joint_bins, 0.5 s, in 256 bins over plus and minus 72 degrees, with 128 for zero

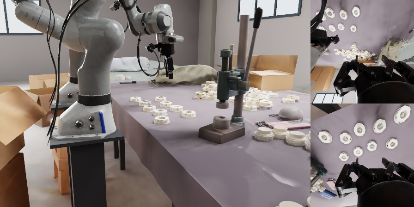R joints 33 0 3 -142 -9 146 59, 406 23 152, 11 -3 -99, 26 97 0, 88. L joints 2 -64 8 -160 4 126 8, 352 307 417, 51 0 -86, 1 100 0, 88. Camera -124 -1201 335, 34 91 -23, 94 -35 0

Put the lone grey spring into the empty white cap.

129 124 129 119 133 132 111 105 128 128 128 128 128 128 128 255
